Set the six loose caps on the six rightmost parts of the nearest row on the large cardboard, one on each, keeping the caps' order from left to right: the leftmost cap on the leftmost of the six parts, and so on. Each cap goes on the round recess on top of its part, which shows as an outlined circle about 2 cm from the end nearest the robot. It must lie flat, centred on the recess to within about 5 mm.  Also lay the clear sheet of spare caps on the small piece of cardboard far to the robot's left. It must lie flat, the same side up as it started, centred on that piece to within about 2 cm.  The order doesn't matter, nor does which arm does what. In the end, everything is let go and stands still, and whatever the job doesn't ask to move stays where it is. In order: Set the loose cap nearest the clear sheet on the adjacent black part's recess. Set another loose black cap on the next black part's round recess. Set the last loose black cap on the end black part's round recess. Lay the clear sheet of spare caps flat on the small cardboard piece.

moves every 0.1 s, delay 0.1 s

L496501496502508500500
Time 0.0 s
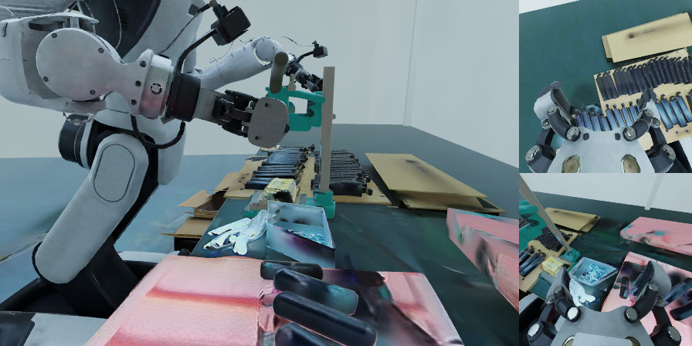C515 R505515375591531527529501404121e384489399 L556507566577557473466501406120e436500579

L493503492505515500500
L490505493507517500500
L487506490506518500500
L485507487506518500500
L483508485507518500500
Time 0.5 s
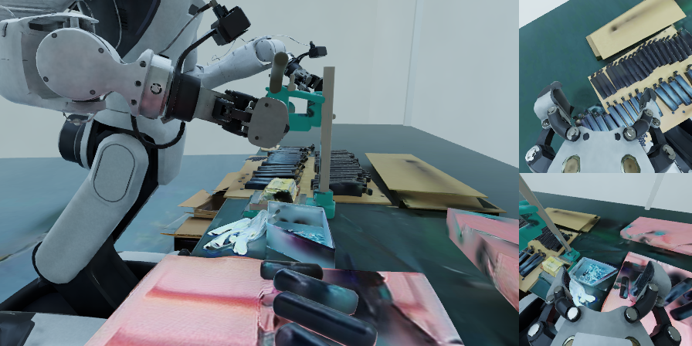C515 R505515375591531527529501404121e384489399 L551509561566560456439510422120e436496586

L481509482506518500500e496484527
L480509482506518501500e496480531
L479511483507518501500
L480509482507518500500
L480509481506518500500e504479526
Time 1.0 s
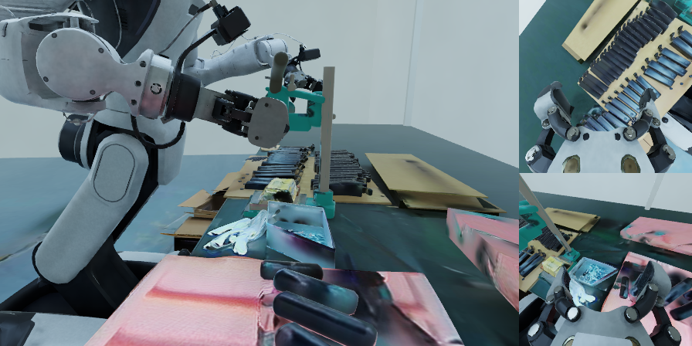C515 R505515375591531527529501404121e384489399 L541513551550566444417518447120e436489597

L480508481506518500500e507474529
L478511483508519501500
L479509482507519501500
L483506482506518500500e517471524
L483506483506518500500e521462528
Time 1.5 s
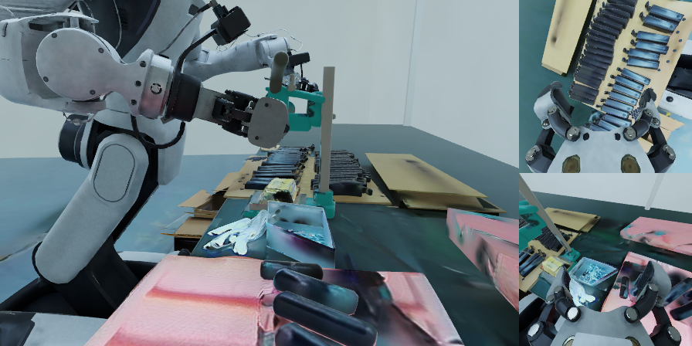C515 R505515375591531527529501404121e384489399 L532516541530572437405522479120e441478607

L482508486507519500500
L483508486507519500500
L484507487507518500500e530464514
L485506488507518500500e532463510
L486506489507519500500
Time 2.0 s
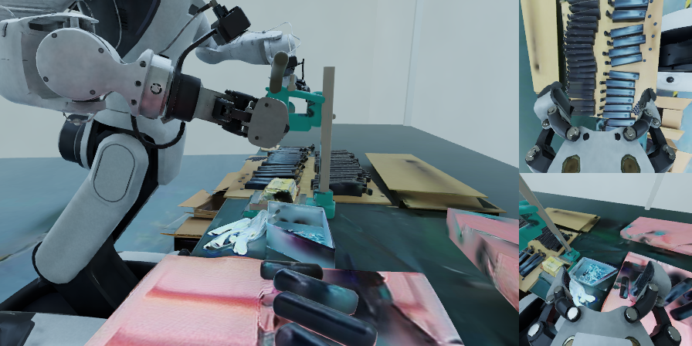C515 R505515375591531527529501404121e384489399 L522520534509579439404522514120e454461616

L488505489507519499500
L489504490506518499500
L490503491506518499500
L491503493507518499500
L492502492507519499500
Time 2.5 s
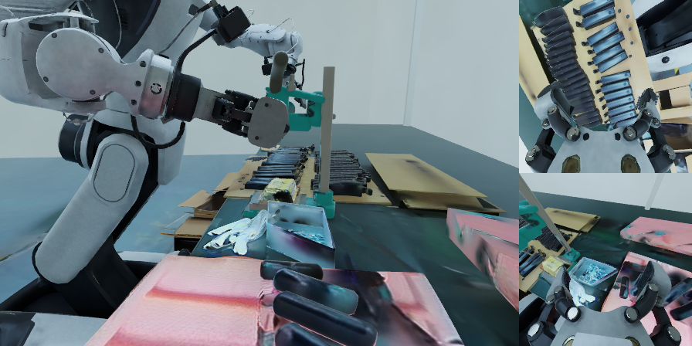C515 R505515375591531527529501404121e384489399 L515523528490585448414519547120e471447614

L493501492507519499500
L494502493507519499500
L495502494507518499500
L495502495506517499500
L497501498504511499500
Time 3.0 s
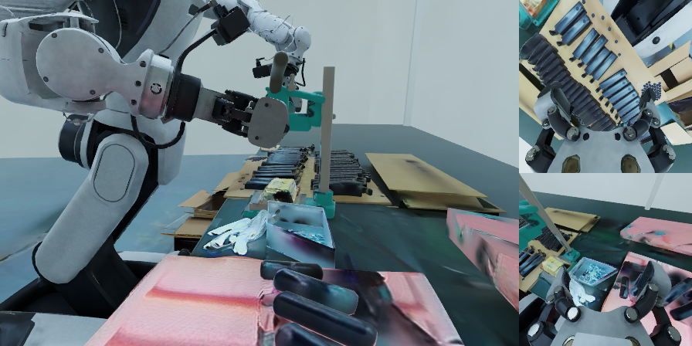C515 R505515375591531527529501404121e384489399 L511524524476590463435513575120e486435606

L498501498504510500500e516484484
L496502498505513500500e519483479
L498501498504511499500
L498501498504513499500
L497501497506517500500e519482472
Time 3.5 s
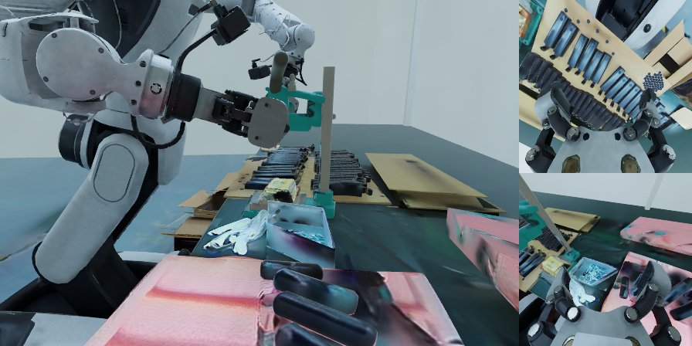C515 R505515375591531527529501404121e385489399 L510525523470592475452508587120e494428596

L497501496506518500500e521477465
L500501500507518499500
L500501501505510499500
L501500499501503499500
hold
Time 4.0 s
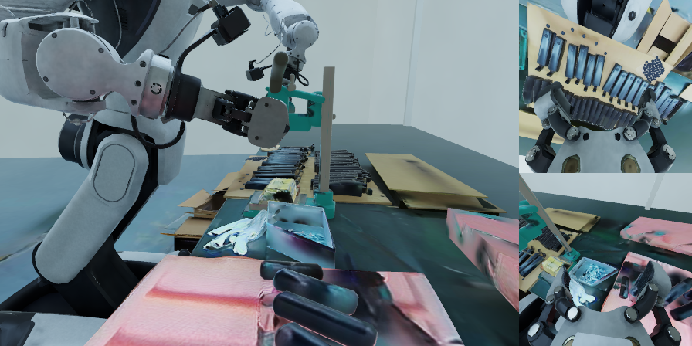C515 R505515375591531527529501404121e385489399 L509525522467594489473501596120e500422585

hold
hold
hold
L495506500499508498460
L492513500499515496460
L485520499499518496460
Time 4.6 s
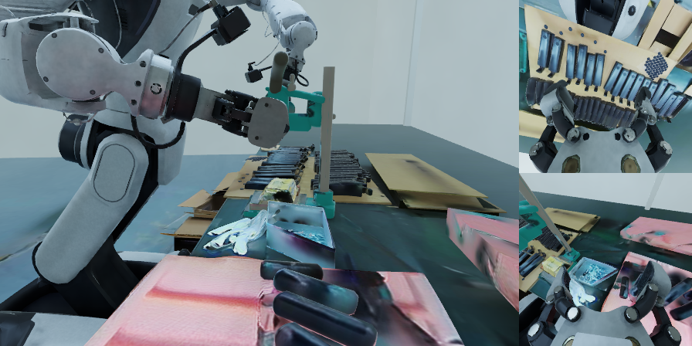C515 R505515375591531527529501404121e385489399 L508527522469595492483503599088e501421584

L483524499498518496460e508494480
L480527500498518496460e508495478
L483526502500519495460
L485525500499519495472
L485525499499518495486
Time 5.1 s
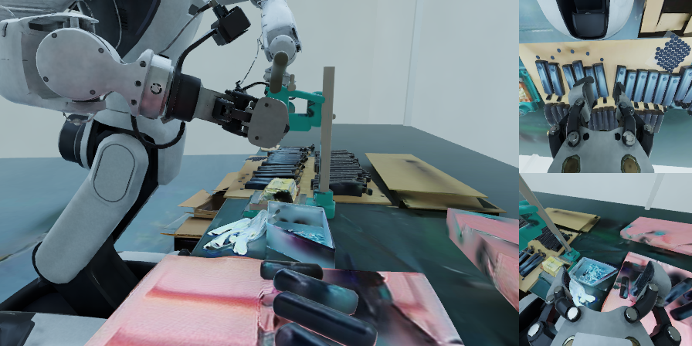C515 R505515375591531527529501404121e385489399 L501540521477597497518507598022e505422575

L487524501499518496500
L488522500498518496500
L491520500499518495500
L491518500499517496500
L494511500499511498500
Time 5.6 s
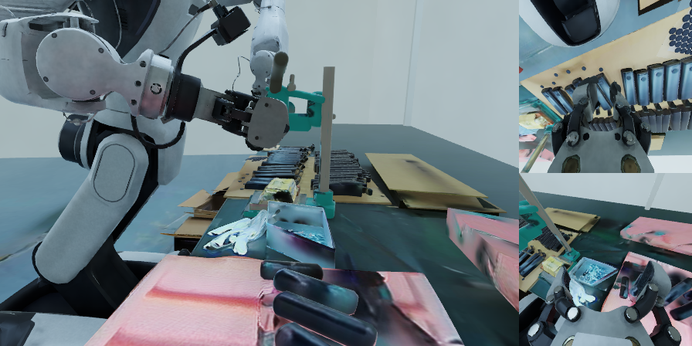C515 R505515375591531527529501404121e385489399 L497550522485599501546506589019e507425569

L495509501499510498500
L497510500499512497500
L495510501499511497500
L496508500499511497500
L496507500499512497500
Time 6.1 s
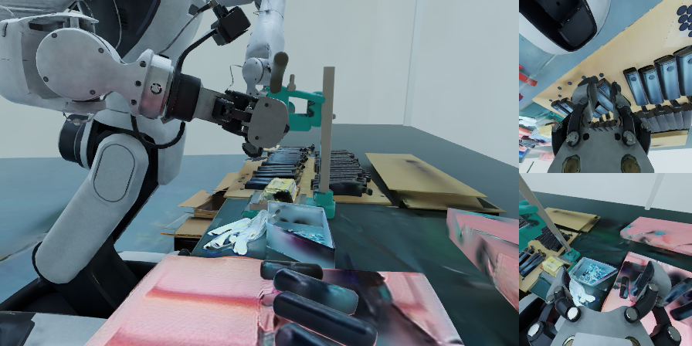C515 R505515375591531527529501404121e385489399 L496555522491600501563505577019e508427564

L496507500499512497500
L496507500499514496500
L497506500499517496500
L497503500499511498500
L499501501500503499500
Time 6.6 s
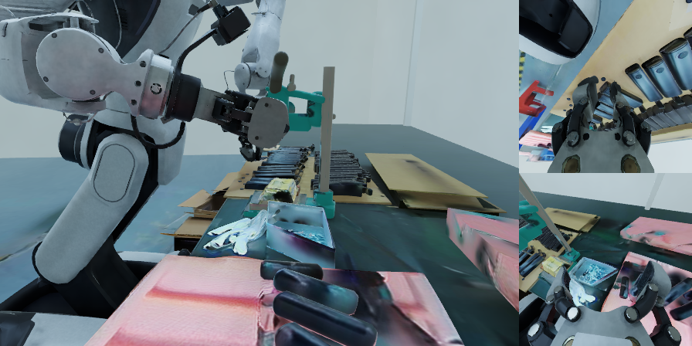C515 R505515375591531527529501404121e385489399 L495558522498600500580502560019e509427558

hold
hold
hold
L500509499
L500518500
L500519500
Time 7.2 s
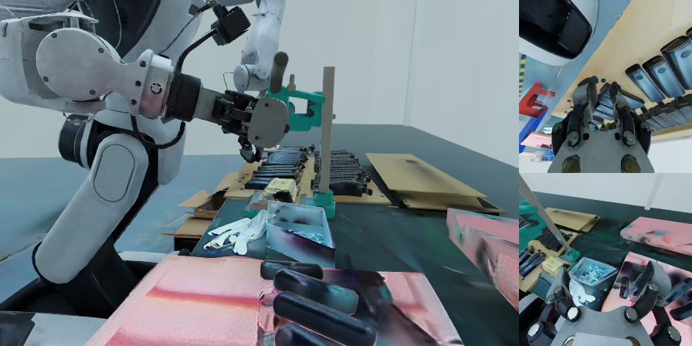C515 R505515375591531527529501404121e385489399 L495560522499600500581501558019e509428557

L499516500
L501510497
L503505496
L503502496
L502501495
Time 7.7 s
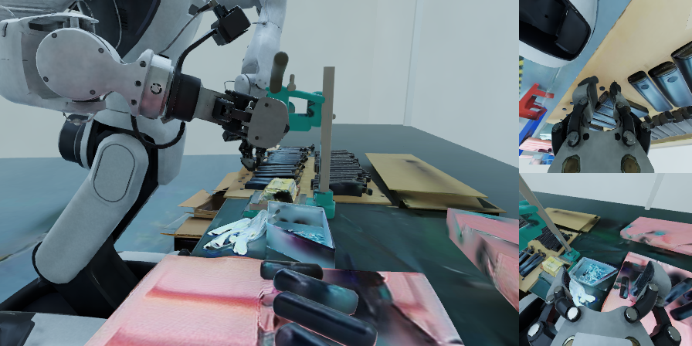C515 R505515375591531527529501404121e385489399 L496566521499600501581501558019e509433555

L501501496
L500502497
L500502498
L500502498
L500502498499500500482
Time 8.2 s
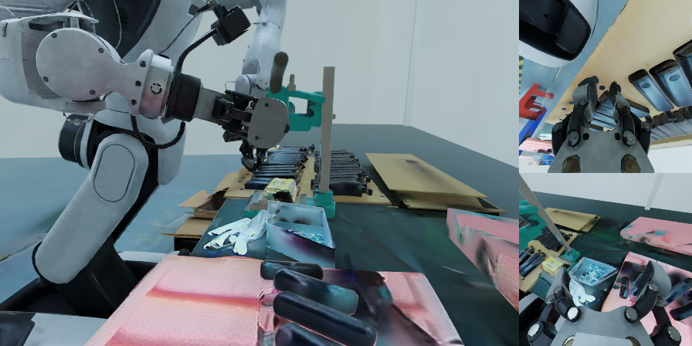C515 R505515375591531527529501404121e385489399 L496566521498600501581501558018e509434555

L500502498499500500482
L502501500500500500492
L502501500500500500493
L502501500500500499493
L502501500
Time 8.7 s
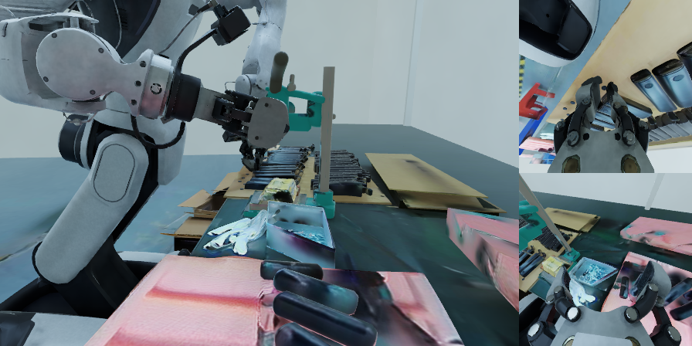C515 R505515375591531527529501404121e385489399 L495566520498600500581502558008e509434555

L502498501
L501495501
L500489503
L499484504
L504483499
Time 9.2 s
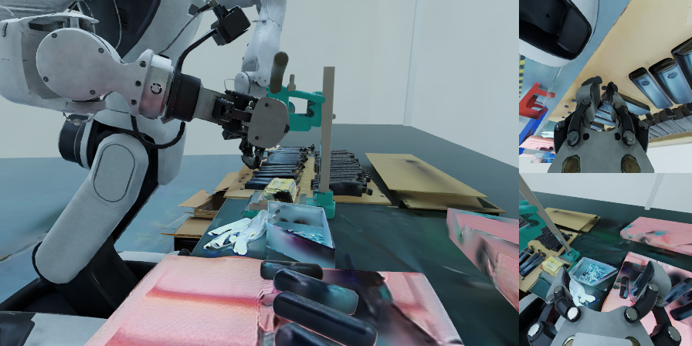C515 R505515375591531527529501404121e385489399 L495563521498600500581501558008e509432556

L509483495500501500493
L512489491
L510495492500502500493
L508498494
L507498494
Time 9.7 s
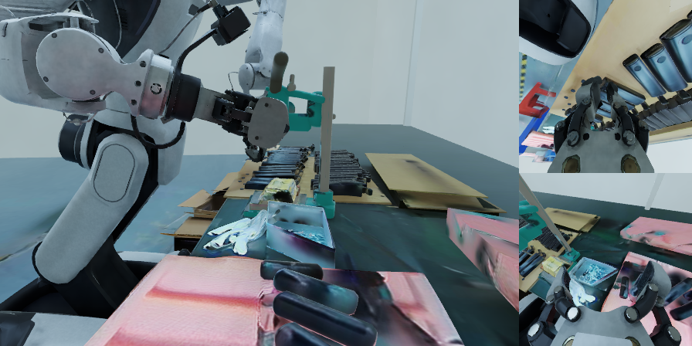C515 R505515375591531527529501404121e385489399 L498558519498600501582501557008e509426556

L506498496
L505499495499501500493
L506499495499502500493
L506499495
L504499497
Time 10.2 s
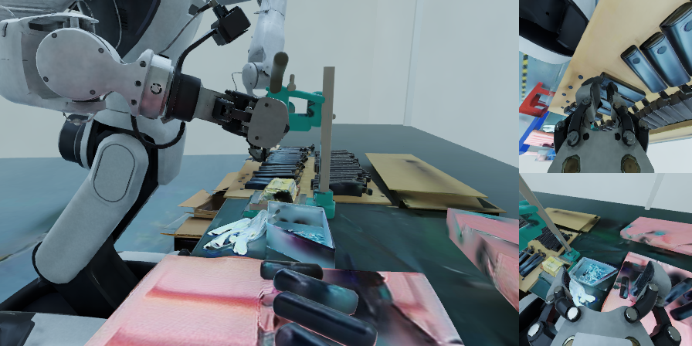C515 R505515375591531527529501404121e385489399 L501558518498600500583502555008e509426555

L501499498
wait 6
L502505500
L504509501
L503509502
L501507502
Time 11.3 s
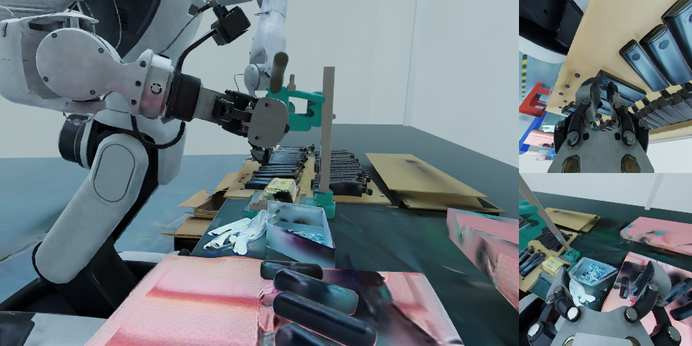C515 R505515375591531527529501404121e385489399 L502559517498600500584502555008e509427554

L500504501
L499502501
L499501501501500500514
L499501501501500500511
L500501501500500500507
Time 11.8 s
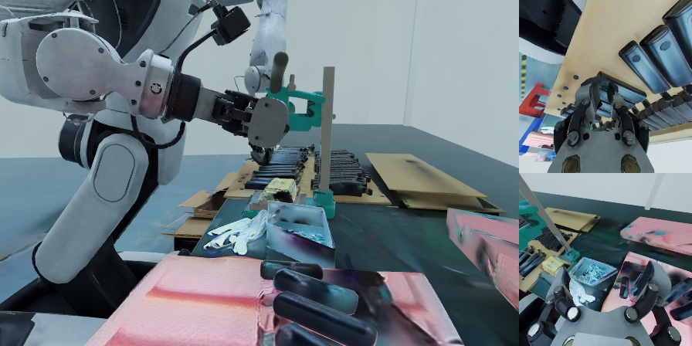C515 R505515375591531527529501404121e385489399 L502560517498600500584502555018e509428553

hold
hold
hold
L500497501
L500494501
L492493495
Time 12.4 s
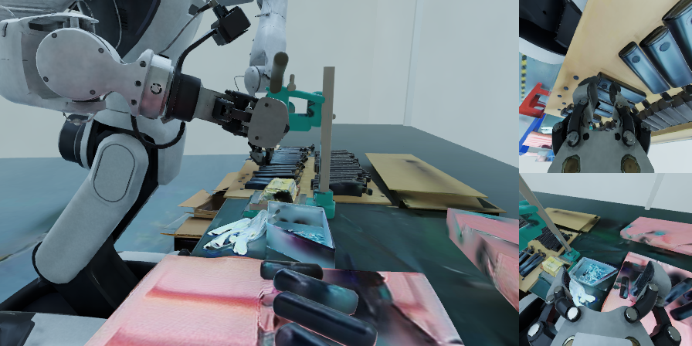C515 R505515375591531527529501404121e385489399 L502560517498600500584502555018e509428553

L484494490500501500500
L487496490
L488498491
L488499491500501499500
L485500490
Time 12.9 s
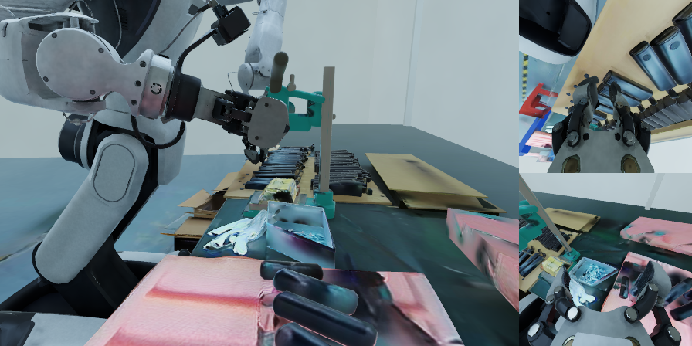C515 R505515375591531527529501404121e385489399 L497558514499600501584501554018e509427552

L491500494
L493499495500501501500
L493499495
L492500494499502500500
L493500495
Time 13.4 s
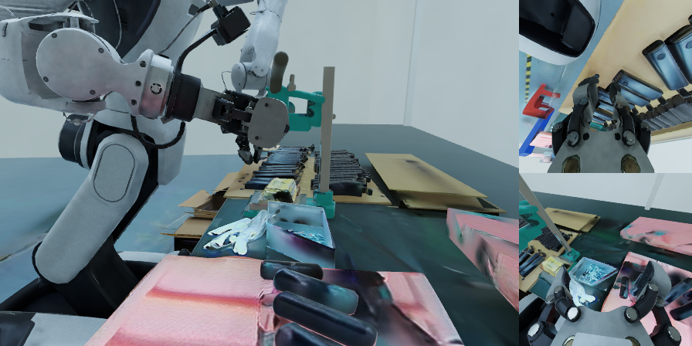C515 R505515375591531527529501404121e385489399 L493558512498600500585501553018e509428550

L495500496
L495499496
L494499495500501500500
L494500495
L497500497
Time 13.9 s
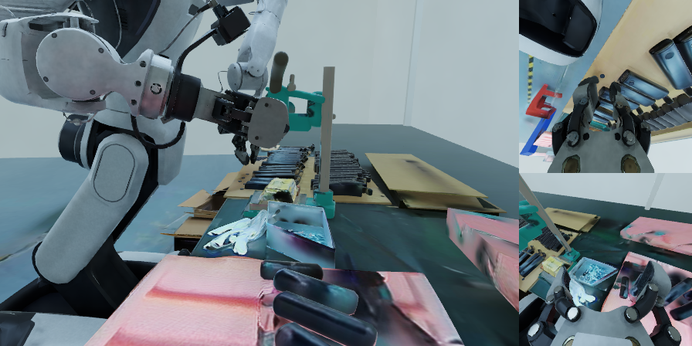C515 R505515375591531527529501404121e385489399 L491558510499600500586501552018e509429549

L498499499
hold
hold
hold
hold
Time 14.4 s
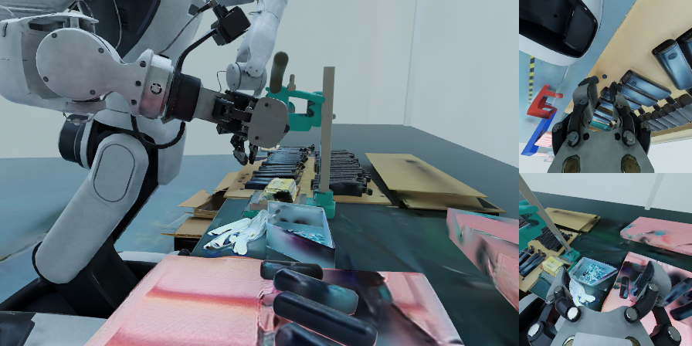C515 R505515375591531527529501404121e385489399 L490558510498600500586501551018e509430548

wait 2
L500509499
L501518499
L499520501
L498517502
L498512502
L499508502
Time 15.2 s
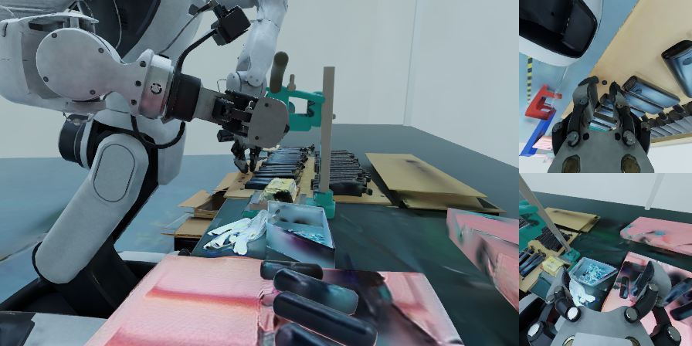C515 R505515375591531527529501404121e385489399 L490565510499600500586501552018e509435547

L500504501
L499502501
L499501501500501500482
L499501501500501500482
L499501502501500500493
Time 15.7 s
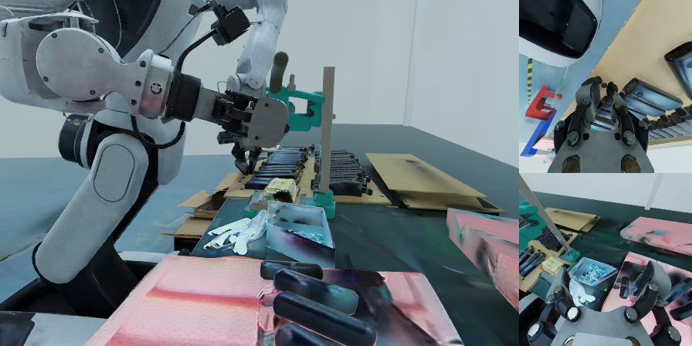C515 R505515375591531527529501404121e385489399 L491566510499600500586501551008e509436546

L499501501501500501493
L499501501500500501493
L500498501
L500495501
L500488501
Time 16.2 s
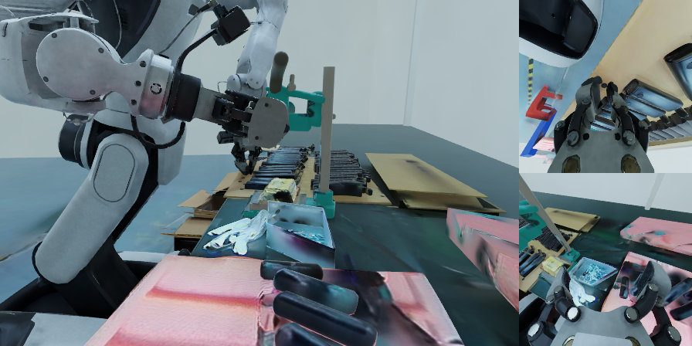C515 R505515375591531527529501404121e385489399 L490566510498600500586502551008e509435547

L500484500
L509483498500496499493
L516484498500493499493
L520489497500492499493
L518494497500493500493
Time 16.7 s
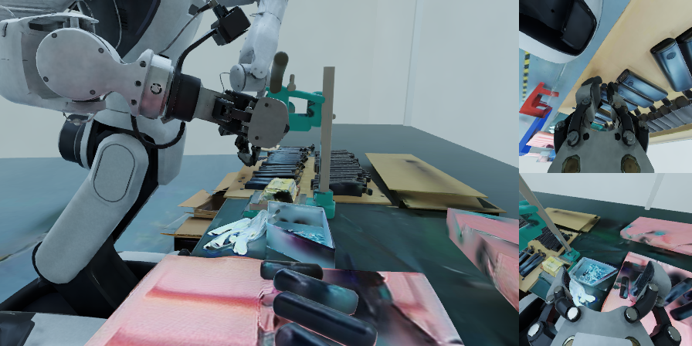C515 R505515375591531527529501404121e385489399 L494558510498600501582501558008e509430549

L516496498499494500493
L510498499499497500493
L508499499500497500493
L508499499500496500493
L508499498500495500493
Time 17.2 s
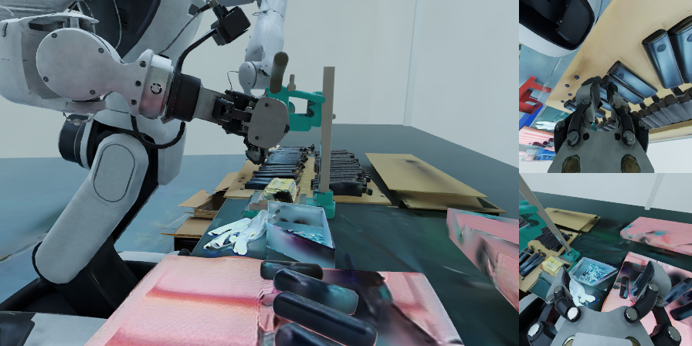C515 R505515375591531527529501404121e385489399 L500557509498600500577502564008e509429551

L507499499500496500493
L505499499
L505500499500495500493
L506500499500493500493
L505500499500494500493
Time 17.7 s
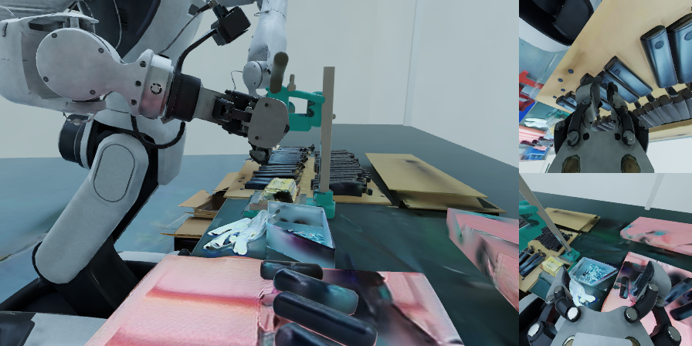C515 R505515375591531527529501404121e385489399 L502557509498600500571501570008e509430553

L503500499
hold
hold
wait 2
L501504500
L501509501
